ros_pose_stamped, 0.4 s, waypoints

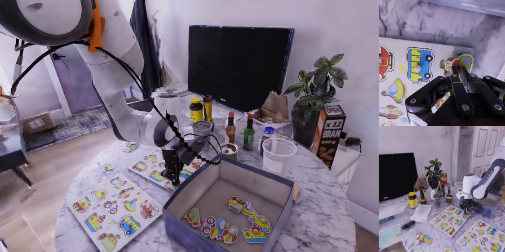R 560 34 31, -2 -1 -100, -98 -18 2, 12. Camera 147 -421 599, 66 58 -48, 64 -77 -6
pose: {position: {x: 0.5602, y: 0.0337, z: 0.0309}, orientation: {x: 0.770, y: -0.638, z: -0.006, w: 0.008}}
gripper: {position: 0.0124}

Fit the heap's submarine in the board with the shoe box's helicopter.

pose: {position: {x: 0.5686, y: 0.0356, z: 0.0198}, orientation: {x: 0.769, y: -0.640, z: 0.000, w: 0.000}}
gripper: {position: 0.0000}
